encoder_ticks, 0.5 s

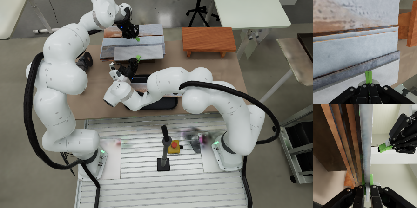R joints 55 44 17 -84 -95 77 40, 509 98 163, 87 -49 -1, 1 0 100, 10. L joints -3 16 -15 -92 -28 115 -3, 617 95 212, -3 -50 -87, -2 -87 50, 0. Camera -229 18 1069, 42 -1 -91, -6 -100 -2
2679,2548,2241,1098,972,2926,2500,10,2017,2225,1875,1003,1735,3359,2010,0

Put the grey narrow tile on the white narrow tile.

2675,2510,2240,1051,979,2934,2509,0,2015,2228,1877,1008,1738,3363,2007,0
